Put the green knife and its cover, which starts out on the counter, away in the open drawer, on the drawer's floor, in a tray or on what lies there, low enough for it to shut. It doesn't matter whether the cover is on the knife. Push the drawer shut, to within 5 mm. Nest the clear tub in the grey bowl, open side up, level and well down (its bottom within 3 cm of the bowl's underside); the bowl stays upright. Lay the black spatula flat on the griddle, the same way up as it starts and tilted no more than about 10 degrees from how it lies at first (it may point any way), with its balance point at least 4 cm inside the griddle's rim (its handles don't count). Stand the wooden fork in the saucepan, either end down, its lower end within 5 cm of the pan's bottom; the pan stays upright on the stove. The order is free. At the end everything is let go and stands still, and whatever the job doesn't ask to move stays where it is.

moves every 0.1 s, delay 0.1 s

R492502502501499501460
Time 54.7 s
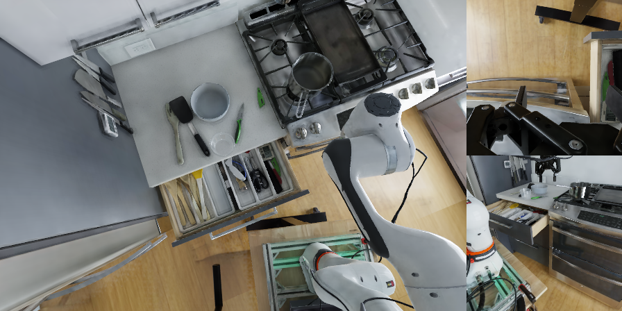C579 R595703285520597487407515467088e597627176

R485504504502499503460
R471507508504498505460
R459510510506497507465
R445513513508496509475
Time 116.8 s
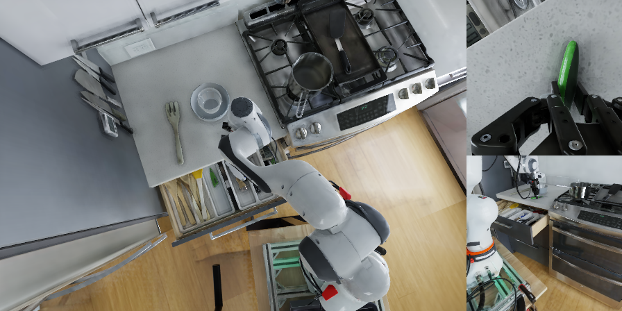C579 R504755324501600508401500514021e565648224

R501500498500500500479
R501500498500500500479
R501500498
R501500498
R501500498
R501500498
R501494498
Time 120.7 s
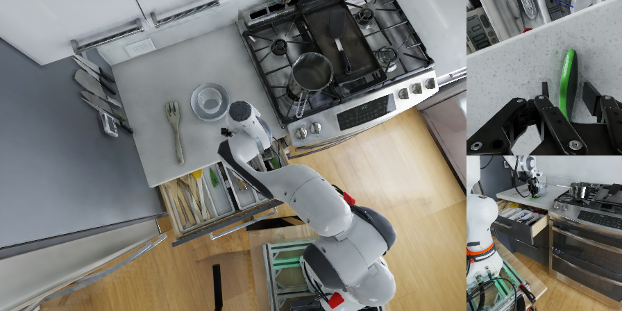C579 R504753319502600507400502500043e567645221

R497506509502498502500
R497504508501498502500
R497504507501498502500
R497504507501498502500
R497504507501498502500
R497504507501498502500
R498504507501498502500
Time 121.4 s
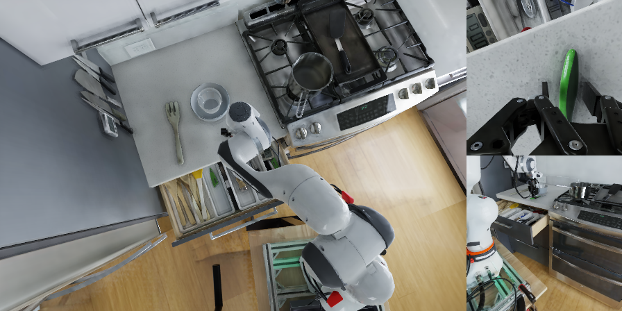C579 R504754319502600508400502499043e566646222

R498504507
R498504505
R498503504
R497503503
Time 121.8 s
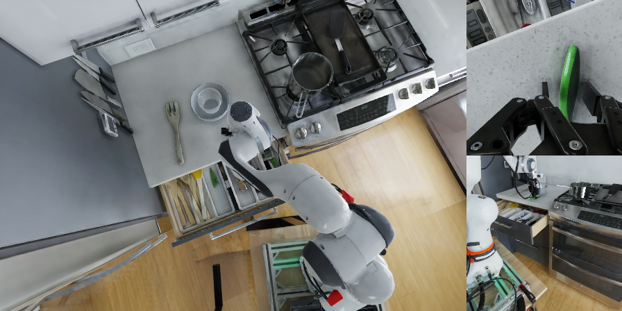C579 R504755320501600508400501498043e566646222

R497502503
R498502503
R498502503
R498502504
R498502504
R498502503
R498502503
R498502503
R498502503501499501460
R498502503501499501460
R498503503500500501460
R499503502500500501470
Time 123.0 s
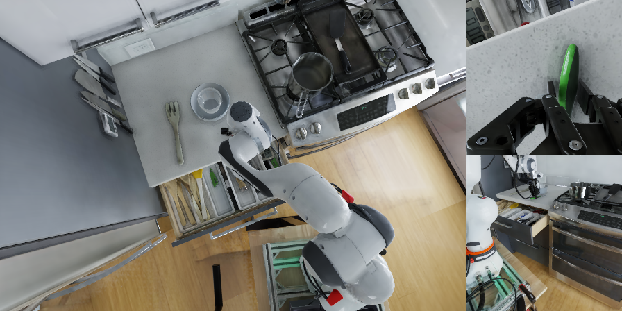C579 R503755321500600509400501498021e566646222

R499502502500500501479
R499502501500500501479
R499502501500500501479
R498502501
R498502501
R498502501
R499502501
R499496501
R499489501
R498478500
R498467499
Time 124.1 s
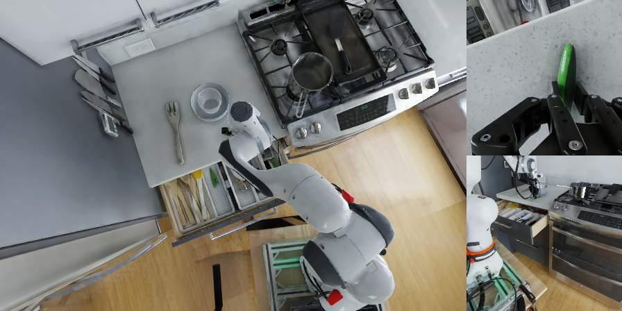C579 R503754321500600509400500498021e567646222

R498461494
R499459488
R499465485
R499472484
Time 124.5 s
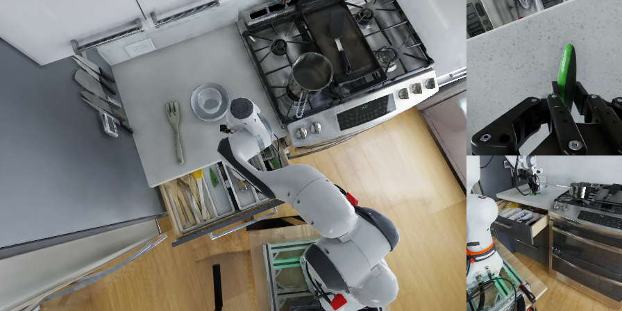C579 R502746321498599510400499497021e568644220

R501481487
R502489490
R503493492498501498490
R504495492498501498490
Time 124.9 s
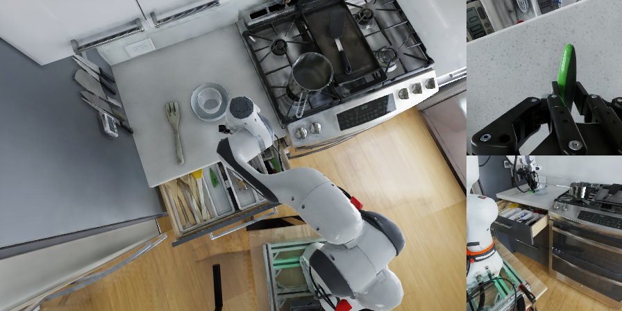C579 R501741319498599510400498497021e569642218

R504495493498501498490
R503495493
R503494494
R503494494
R503494494
R503494494
R503494494
R503494494
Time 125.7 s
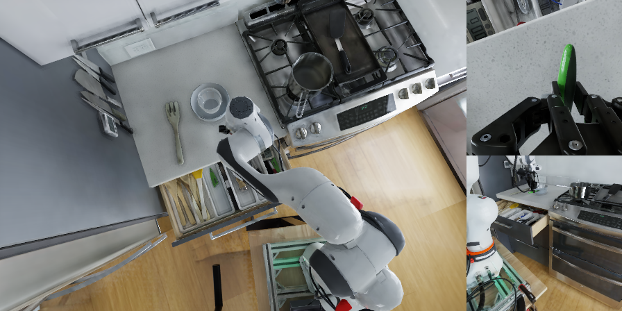C579 R501741319498600509400499497021e569642218

R502494495
R501495497
R500497498
hold
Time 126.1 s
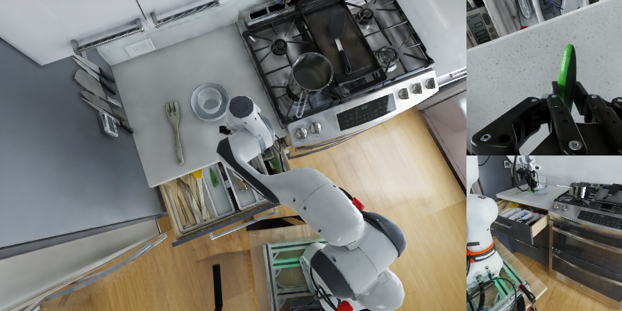C579 R502740317499600508400499497021e570642218

hold
hold
R501501502
R501501502
R501501502
R501501502
R501501502
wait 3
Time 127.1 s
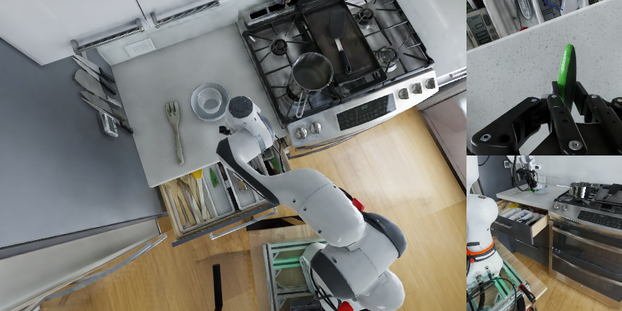C579 R502740317499600508400500497021e570642217

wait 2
R498501493
R496501486500498500490
R494502472500496500490
R493502459500495500490
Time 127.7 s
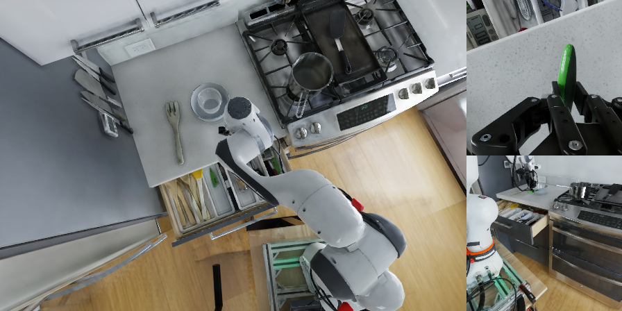C579 R501740316500600508400500497021e570641216

R491500443501493500490
R490498432501492501490
R488498421502490502490
R489498415502490502490
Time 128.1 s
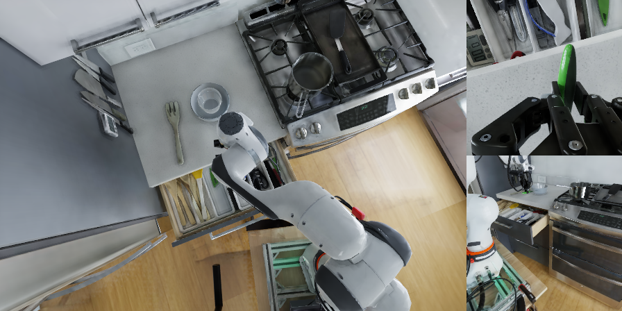C579 R496741302501600507401502490021e571638211

R490499412502489503490
R491499411502489503490
R492499413502489503490
R492500415503489502490
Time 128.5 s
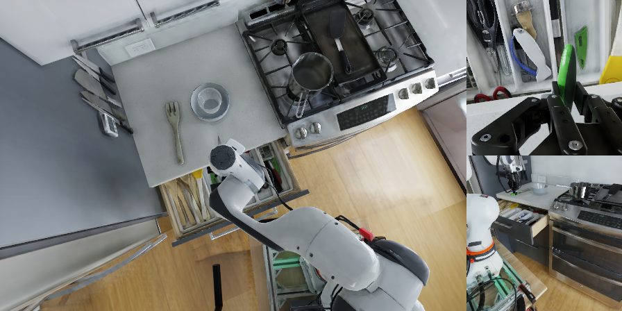C579 R490741277500600506402501478021e576633200

R493504423503490502490
R494508430503490503490
R497520445502492503490
R499531457502494503490
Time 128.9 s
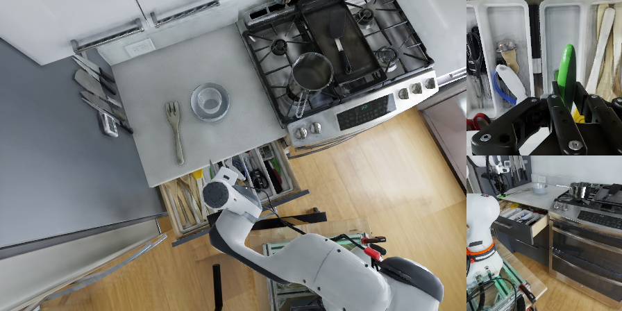C579 R485743251499600507406502467021e580630192

R501545474502497502490
R502556485502499502490
R501564494
R499569497
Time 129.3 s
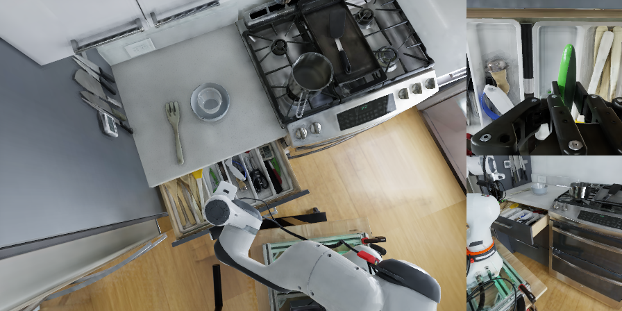C579 R486756244499600508406502465021e578631192

R497567500
R496563502
R495557505
R495552509
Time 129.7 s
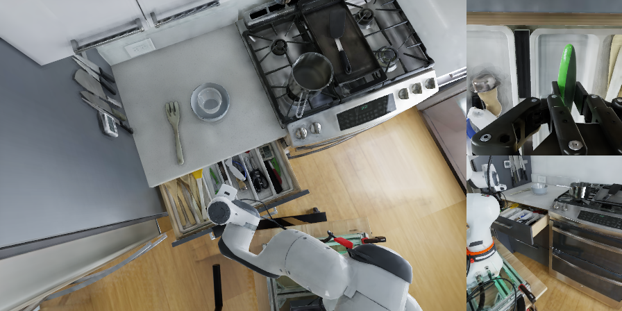C579 R486773244499600508407502464021e570635199

R494545511
R493540512
R492530510
R491523508
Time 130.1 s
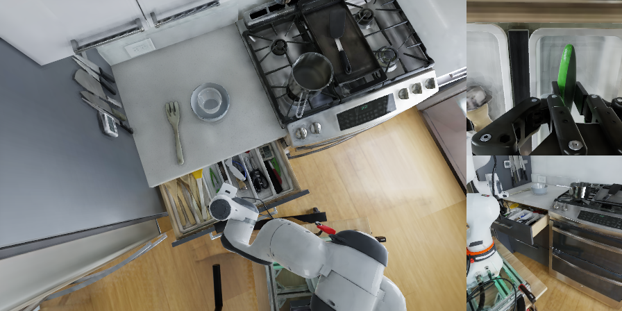C579 R486787246499600508407502464021e562640205

R492514506
R493507504
R494503503
R495501502
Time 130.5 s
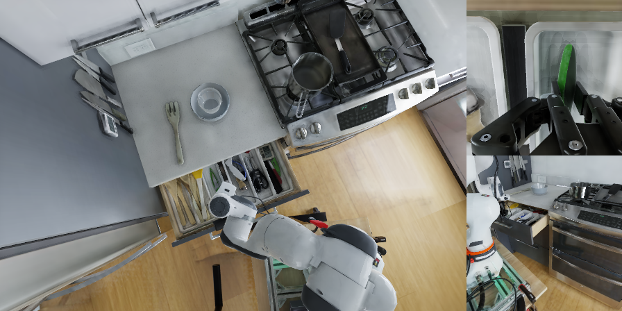C579 R485791247499600508407502464021e559643208

R496501501
R497502501
R499502500
hold
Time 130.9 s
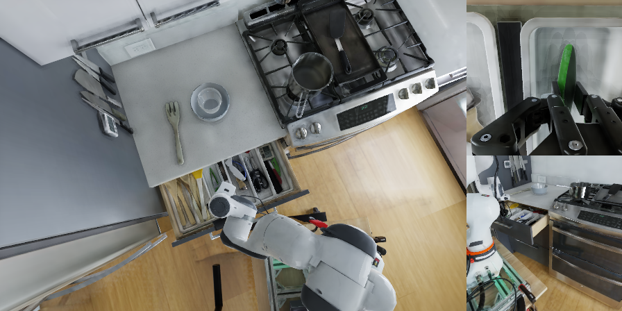C579 R484791248498600508407501464021e559643208

hold
hold
R500501500500500501514
R500501500500500501510
R501501500500500501510
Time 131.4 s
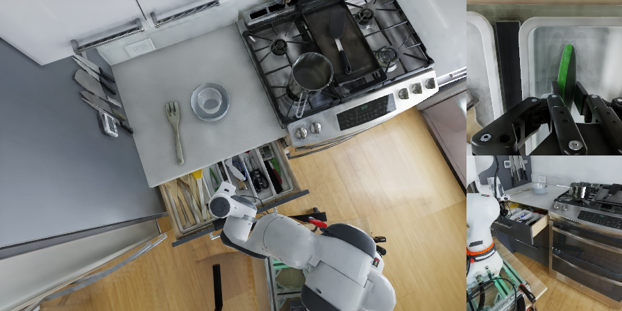C579 R484791248497600508407501464024e559643208

hold
R502501500
R502501500
R503501500
R503501500
R503500500
R503500499
R503500499
R503493499
R503485498
R504471497
R504457495
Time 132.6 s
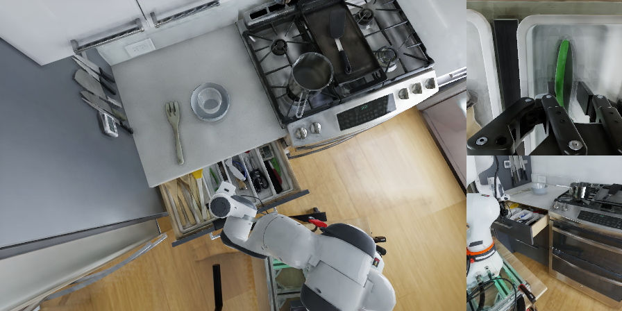C579 R483791248496600509406500465030e559642208

R507441492
R510430488
R514429482
R517432477498498498500
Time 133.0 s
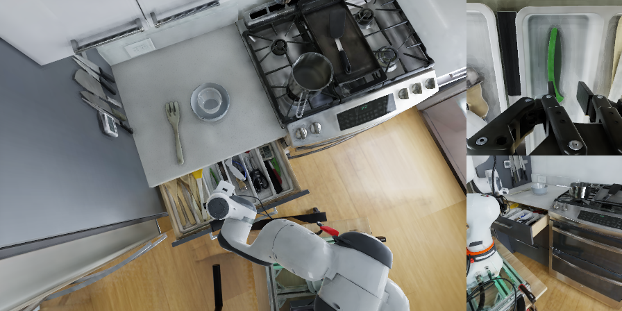C579 R481777249496599510406499466030e566638203

R523448465
R527462456499498499500
R531478442
R535488432500499500500
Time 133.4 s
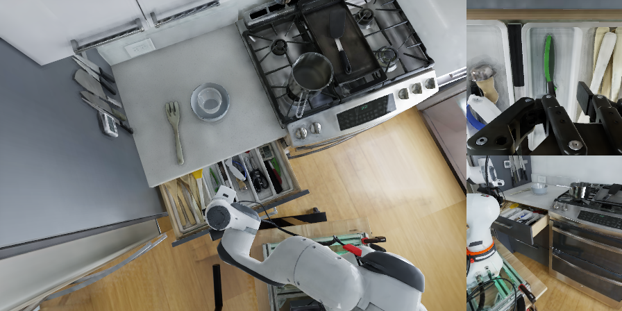C579 R484762242495599511406500465030e576631193

R537492425501500500500
R537493423502501501500
R535496429503501502500
R533499436503501502500
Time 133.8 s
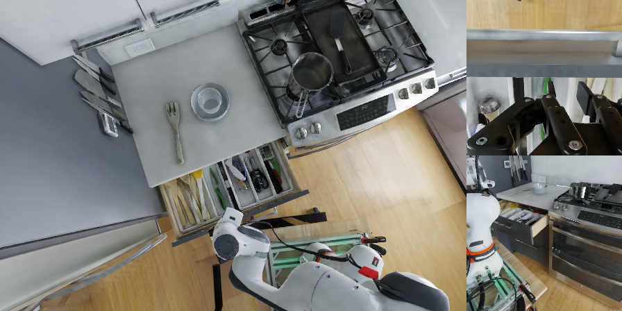C579 R492761218496599512407501463030e586628182

R529511450503501502500
R524521461502501502500
R518536476
R513547487
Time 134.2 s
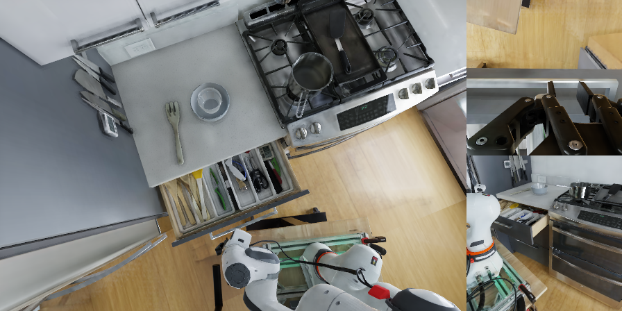C579 R497765206495599515407500464030e590628177

R508550497
R503550502
R497539508
R493527513497501500500
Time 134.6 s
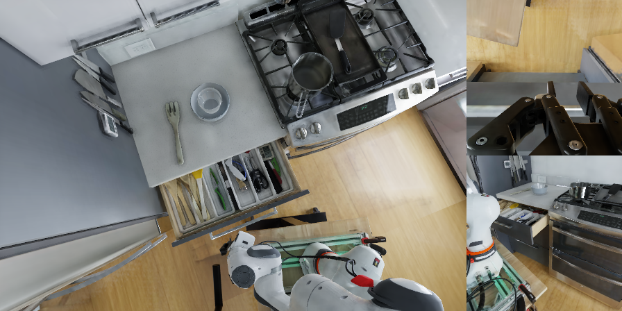C579 R500778205494598517407501463030e582629182

R489514514
R489506514
R491502513
R493501511
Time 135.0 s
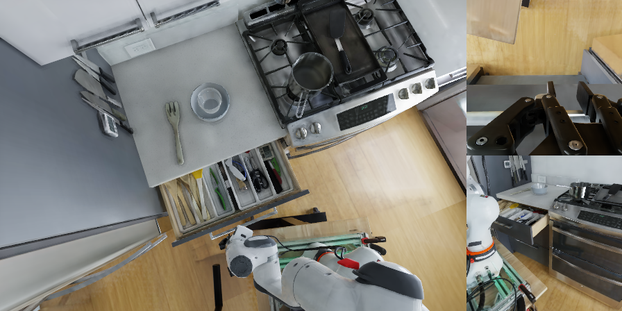C579 R498783208494599515407500464030e576631189

R495501511
R496501512
R494500517
R493500521502500500500
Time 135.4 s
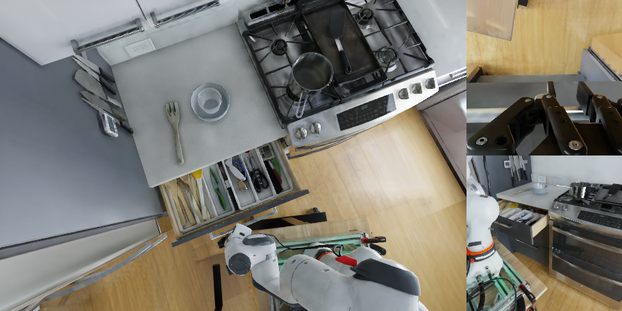C579 R497783209494599514406499465030e575631190

R490499529504499501500
R488499535505500501500
R485500543506501502500
R482500549508502503500
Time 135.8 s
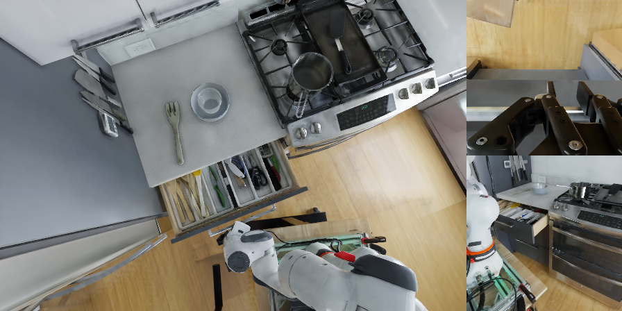C579 R495783214493598518407500463030e573632193

R479500557510502504500
R477501563511502504500
R475501567512502505500
R473500568513502505500
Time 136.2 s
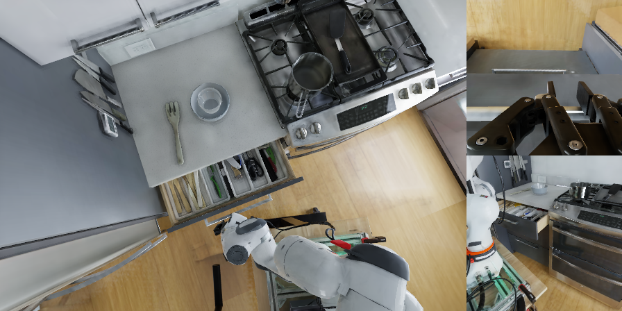C579 R491784227489596527407500463031e570635199

R472500567513502505500
R472500566513502504500
R471500565513502504500
R471500565514502504500
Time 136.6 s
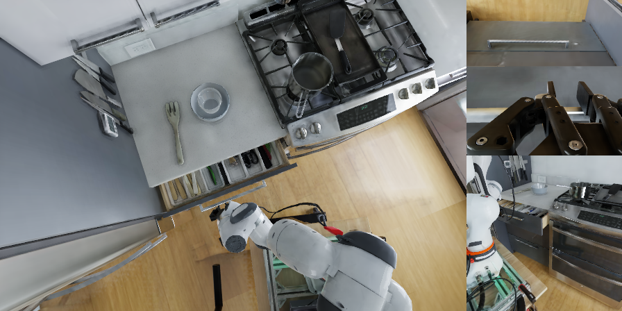C579 R485784244484591537407499463031e565638205

R471499566515502504500
R470499567515501504500
R470498567515501504500
R469498568515501505500
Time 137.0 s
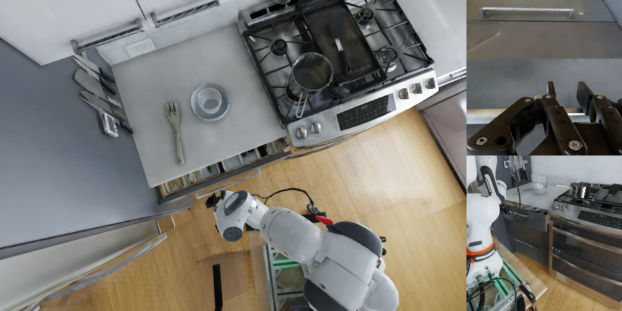C579 R478785263480585549407499463031e560644211

R471497563511502504500
R472496558508502502500
R475496550505501501500
R478496544504500500500
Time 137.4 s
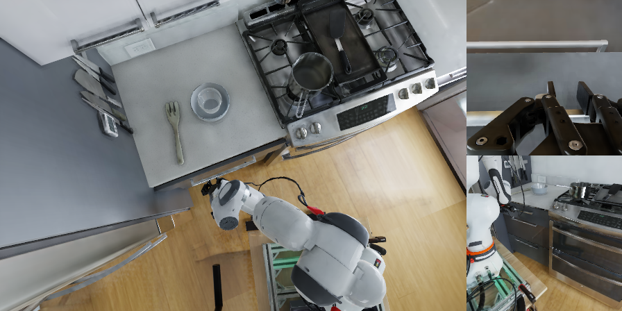C579 R473785276478580555407499464031e556648215

R481496536
R484496529
R486496523
R488496519
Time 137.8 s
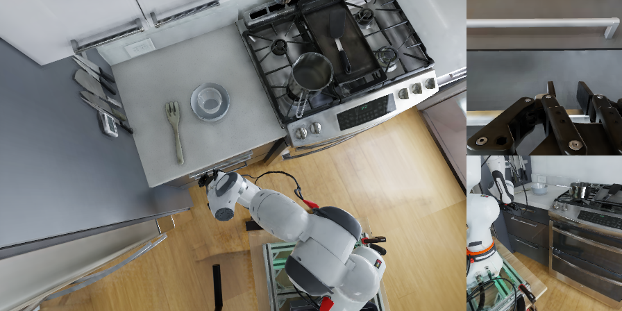C579 R469785285478579557406500465031e554652219

R489496515
R490496513
R491494513
R491493514
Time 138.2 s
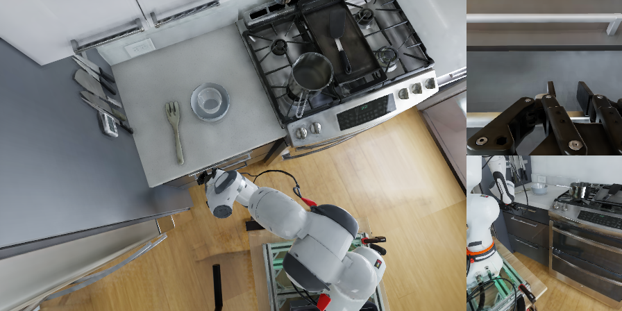C579 R468786287478579557406500465031e553653220

R492492514
R492492514
R492491514
R492491514
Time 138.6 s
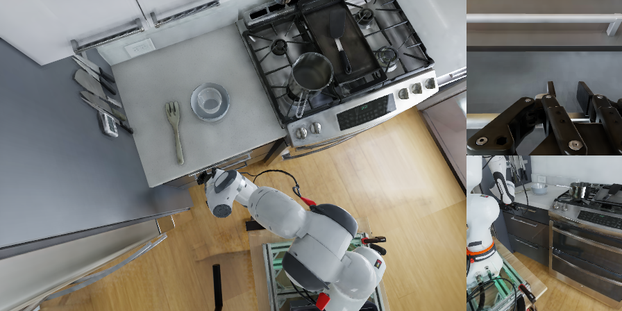C579 R468786287479579557407500465031e553653220

R494491508
R496491503
R498489498
R500488493
R503483487
R506478480
R509470475
R513464471
R514461473
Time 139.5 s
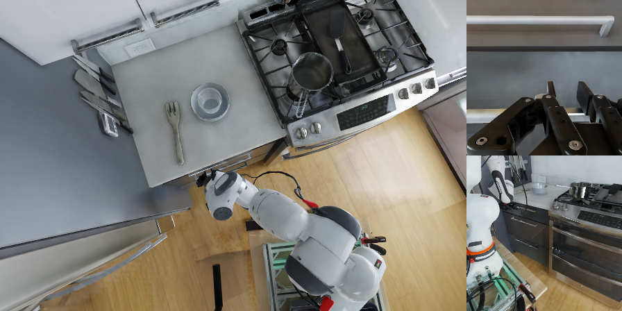C579 R468783283477579556407499463031e555651218

R515462475
R514471482
R513480488
R511488492501501497500
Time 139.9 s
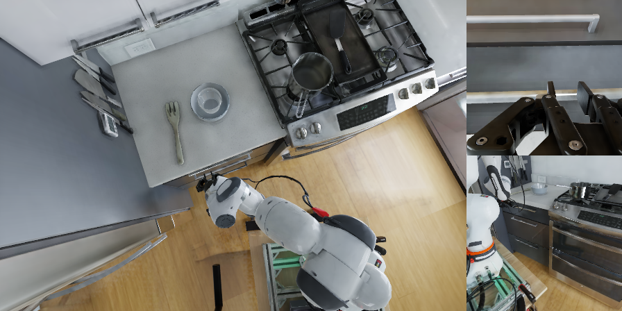C579 R469775278476579556407497464031e559645213

R509493494501501497500
R508494495501500497500
R507494496501500497500
R506493496501500497500
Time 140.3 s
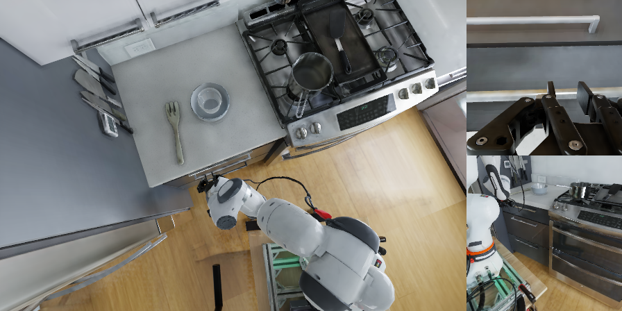C579 R470774277476579556407497464031e560644212

R506493497502500497500
R506493497
R506492497
R505492496
R505492496
R505492496
R505492496
R505484496502501498519
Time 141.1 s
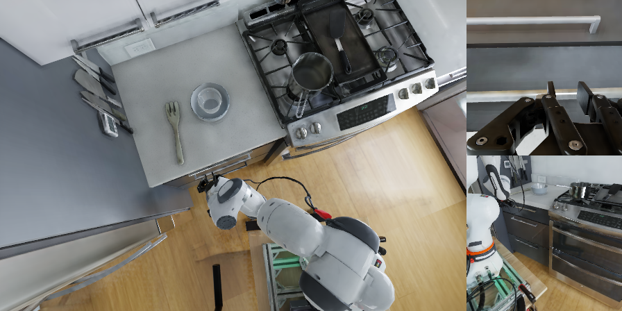C579 R470774277476579557407498464031e560644212

R505477495501501498519
R504464495501502499517
R505454496502503499507
R506441496502504499500
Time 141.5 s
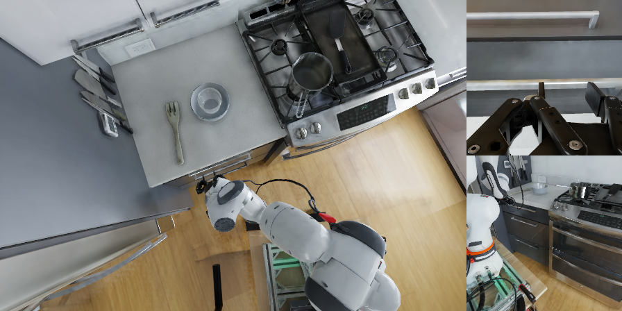C579 R470767277478579558406499466050e564640208

R507431495503504500500
R502429499503505500500
R497430503503505500500
R483443512502505499500
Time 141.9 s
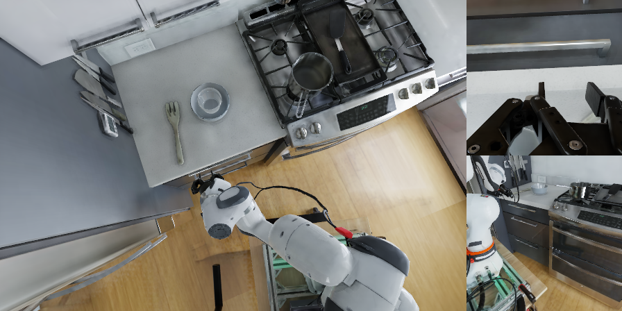C579 R469749277480577561405499470050e570635202

R470454521502505499500
R453469531502505499500
R441481538501505500500
R436492539500504500500
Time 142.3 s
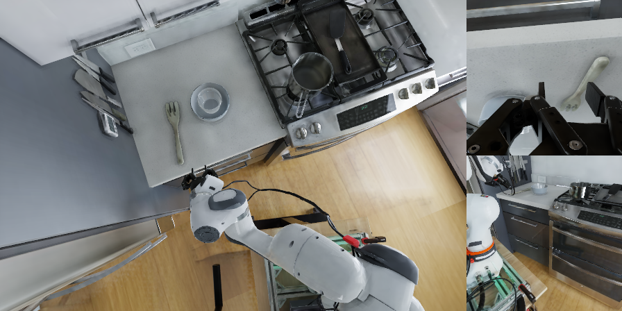C579 R463733281484575564403500476050e572634199

R435499538500504500500
R442502534500504500500
R449503530500503500500
R459502524
